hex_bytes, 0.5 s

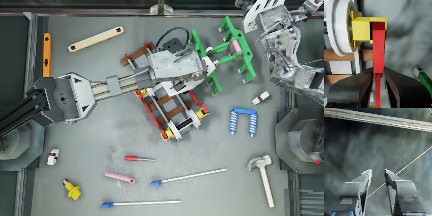R 151 441 326, -27 0 96, -13 -99 -4, 25. L 85 790 166, 1 100 0, 85 -1 53, 6. Camera 845, 1 99 13, 100 -1 0

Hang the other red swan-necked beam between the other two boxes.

7FB8057FF7FB7FC7FB9E48037EC8657F9814801FFF
